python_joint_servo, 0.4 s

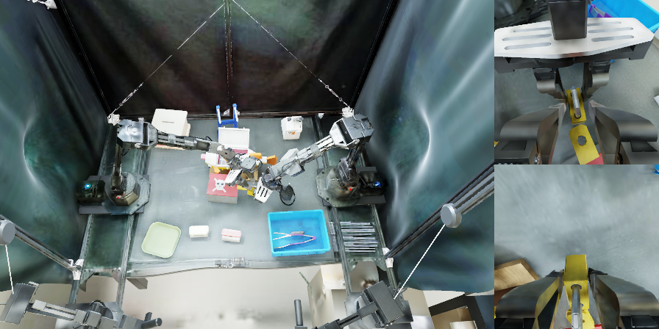R joints 12 1 33 -14 43 -133, -38 -102 64, 12 24 -96, -90 43 -1, 22. L joints 7 20 8 -46 35 70, -25 -74 112, -36 -59 -72, -85 52 0, 26. Camera -690 -14 1340, 53 -3 -85, -4 -100 1
right.servo_j([0.201, 0.024, 0.580, -0.243, 0.745, -2.323])
right.gripper.move(0.022)
left.servo_j([0.114, 0.346, 0.134, -0.811, 0.602, 1.214])
left.gripper.move(0.026)

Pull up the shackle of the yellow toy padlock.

right.servo_j([0.195, 0.030, 0.588, -0.242, 0.745, -2.321])
right.gripper.move(0.010)
left.servo_j([0.110, 0.342, 0.143, -0.818, 0.600, 1.210])
left.gripper.move(0.000)
